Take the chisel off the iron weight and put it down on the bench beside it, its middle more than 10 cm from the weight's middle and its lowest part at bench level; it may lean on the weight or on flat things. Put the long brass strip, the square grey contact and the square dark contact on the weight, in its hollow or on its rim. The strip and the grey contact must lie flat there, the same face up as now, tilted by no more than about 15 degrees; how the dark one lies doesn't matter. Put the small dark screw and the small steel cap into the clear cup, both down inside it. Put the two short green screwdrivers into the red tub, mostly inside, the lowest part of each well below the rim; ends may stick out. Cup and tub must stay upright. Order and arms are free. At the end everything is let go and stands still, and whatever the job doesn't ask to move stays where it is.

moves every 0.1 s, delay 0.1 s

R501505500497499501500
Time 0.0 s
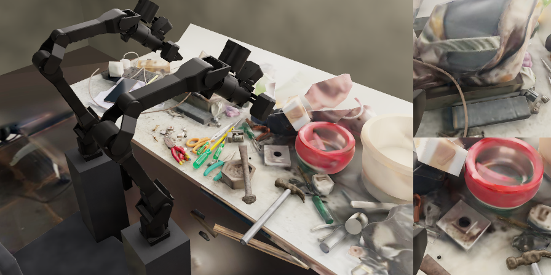C537 R536648485564562545559498419087 L471652574561565546560500420087

R502518501490495503500
R503535501481489506500
R503548500474484508500
R500554498471480510500
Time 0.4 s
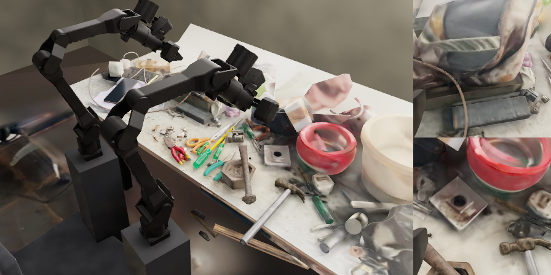C537 R537661485554576538570486430086 L471652574561565546560500420087

R497553496472478512500
R495548495475478513500
R495537495481482511500
R496523496489488507500
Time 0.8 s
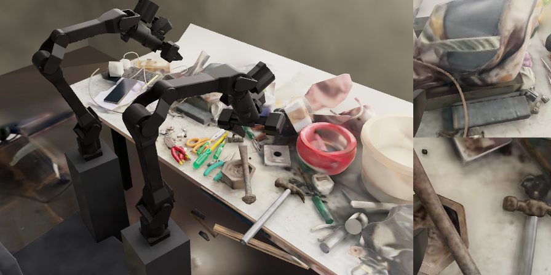C537 R535680482531593521589480460086 L471652574561565546560500420087

R498509498496495503500
hold
hold
hold
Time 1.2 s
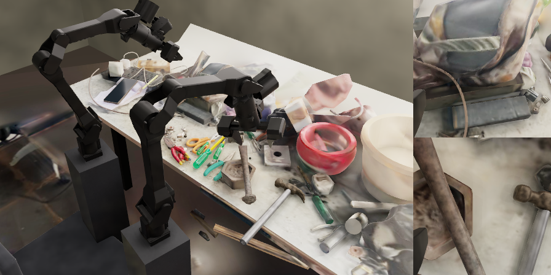C537 R535682482527594519592481465086 L471652574561565546560500420087

hold
R499505499497497501500
R495517496491490506500
R491530490485482512500
R487535487483477516500
R487532488486478516500
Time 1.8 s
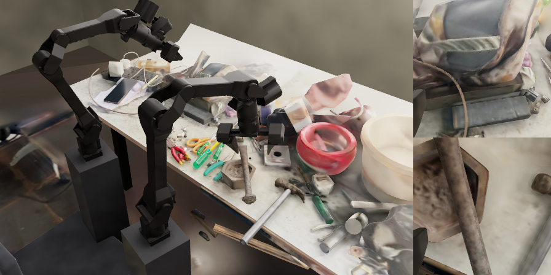C537 R532691479511599507599490487086 L471652574561565546560500420087

R490521492491484511500
R496509496496493505500
hold
hold
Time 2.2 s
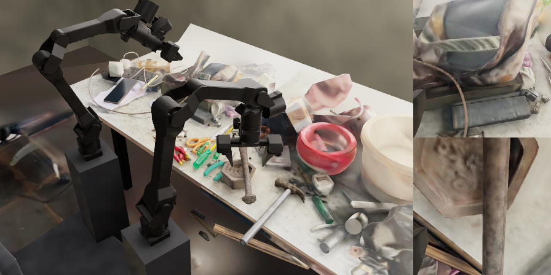C537 R529697476500600500600500502086 L471652574561565546560500420087

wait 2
R500503500500500500487
R500507500501500500487
R499509500501500500484
R500509500500500500490
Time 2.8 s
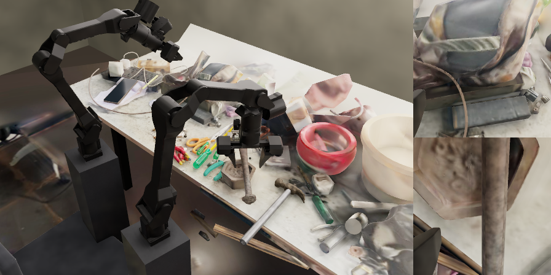C537 R529698476500600500600500501068 L471652574561565546560500420087

R499509500500500500482
R500509500500500500494
R499510500500500500488
R500510500
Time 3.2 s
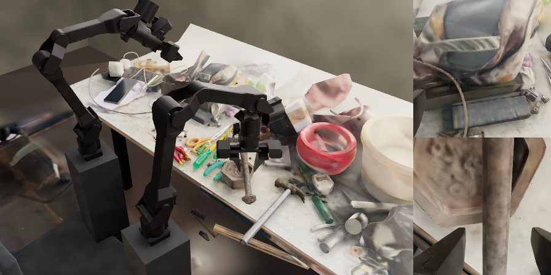C537 R529702476500600500600500501043 L471652574561565546560500420087

R500510500
R500509500
R500508500
R500507500
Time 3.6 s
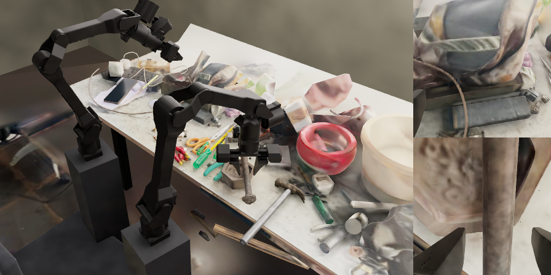C537 R529706476500600500600500501040 L471652574561565546560500420087

R500505500
R500503500500500500460
R500501500500500500460
R500501500500500500475
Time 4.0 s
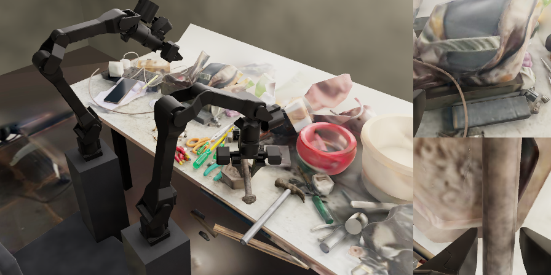C537 R529707476500600500600500501022 L471652574561565546560500420087

R500501500500500500483
R500500500500500500483
R500500500500500500483
R500494500
R500488500
R501490500
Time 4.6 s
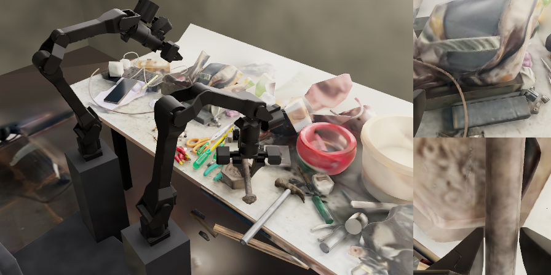C537 R529706476500600500600500501018 L471652574561565546560500420087

R501488501
R500486500
R500488501
R500495500
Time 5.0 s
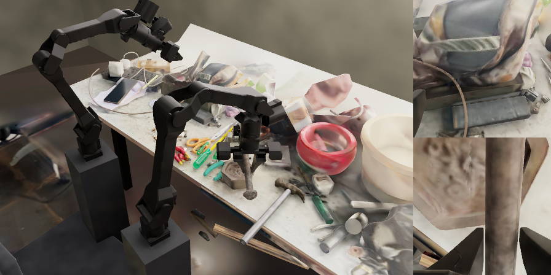C537 R529702476499600500600501501018 L471652574561565546560500420087

R501498501
hold
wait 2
R505499504501502499490
R518501513502505499490
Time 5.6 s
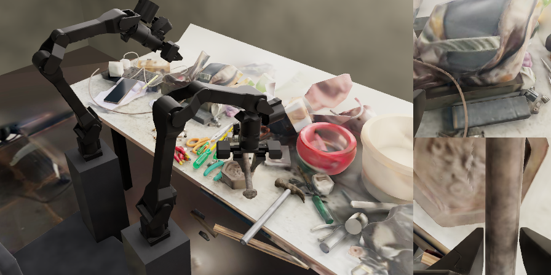C537 R529702476500600500600500501018 L471652574561565546560500420087

R531505523503509500490
R541509530503513500490
R542512531503514499490
R535513527503512499490
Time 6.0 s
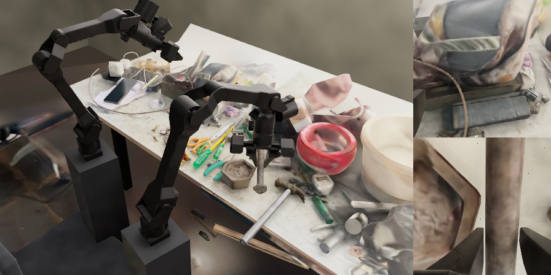C537 R542705485501600503599500487018 L471652574561565546560500420087

R522510518502507500490
R510505508501503500490
R503501502
hold
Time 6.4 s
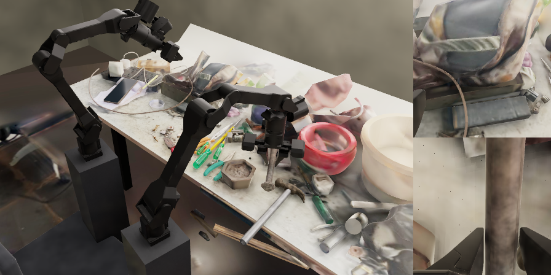C537 R549709492502600505598499478018 L471652574561565546560500420087

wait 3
R500505501
R500510501
R500513501
R500513501
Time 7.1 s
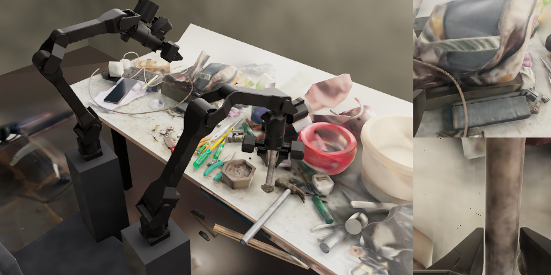C537 R549712492502600505598499478018 L471652574561565546560500420087

R500510500
R500508500
R500504500500500500515
R500502501500500500515
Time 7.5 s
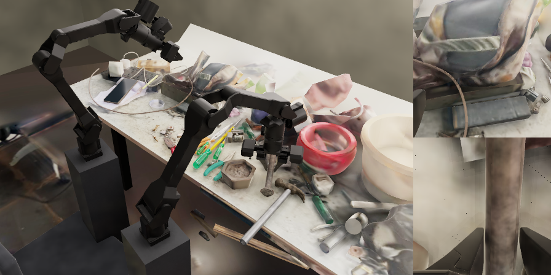C537 R549715492502600505598499479018 L471652574561565546560500420087

R500500500500500500515
hold
hold
hold
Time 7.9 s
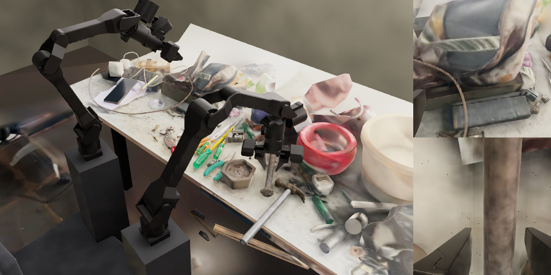C537 R549714492502600505598499479032 L471652574561565546560500420087

hold
R499496499
R499491499
R500487499
R501486500
R500486499
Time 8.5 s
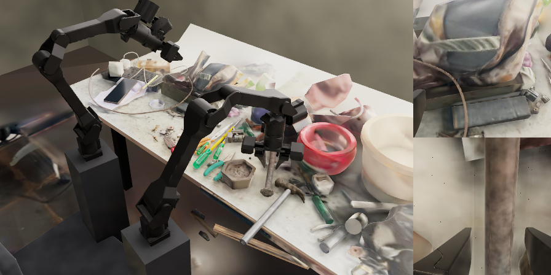C537 R549711492502600505598499478032 L471652574561565546560500420087

R499486499
R499487499
R500486499
R501492500
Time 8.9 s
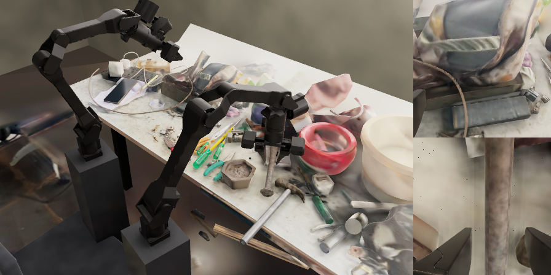C537 R549706492502600505598499478032 L471652574561565546560500420087

R501497500
hold
hold
R496501504
R486503516500502501500
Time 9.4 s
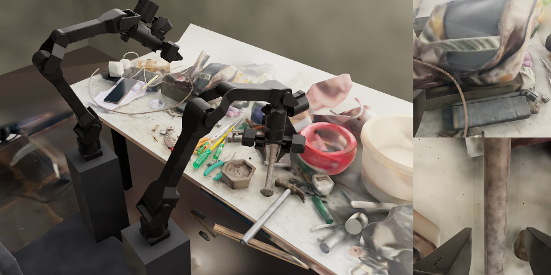C537 R549704492502600505598499478032 L471652574561565546560500420087

R472505530499503502500
R458508540499505502500
R448510544499506501500
R443510543499506501500
